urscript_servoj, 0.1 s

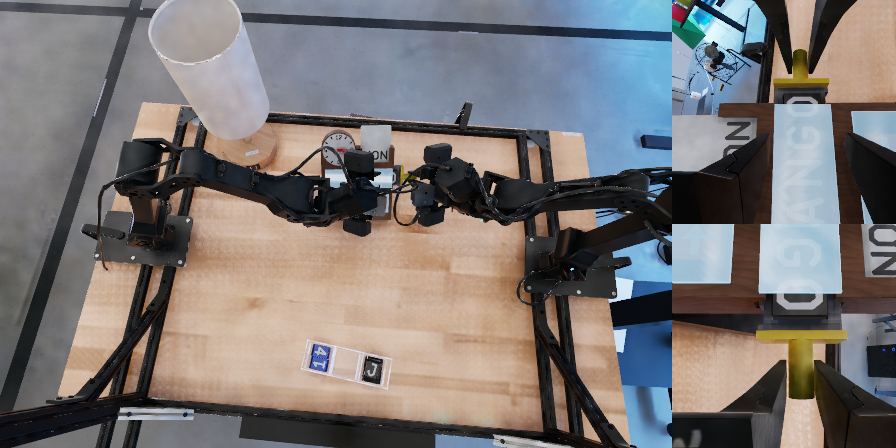R joints -17 85 35 10 21 -46, 170 -121 112, 56 57 -60, 70 7 72, 14. L joints 4 111 72 -2 -35 31, 130 -34 142, 61 -57 -55, -70 -6 -71, 44. Camera -241 29 905, 34 2 -94, 7 -100 0
servoj([-0.2926, 1.4784, 0.6034, 0.1766, 0.3737, -0.7979]) # right
rq_move(211) # right
servoj([0.0772, 1.9432, 1.2611, -0.0435, -0.6059, 0.5382]) # left
rq_move(113) # left

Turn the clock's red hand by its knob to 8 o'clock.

servoj([-0.2882, 1.4957, 0.6202, 0.1717, 0.3728, -0.7906]) # right
rq_move(255) # right
rq_move(109) # left
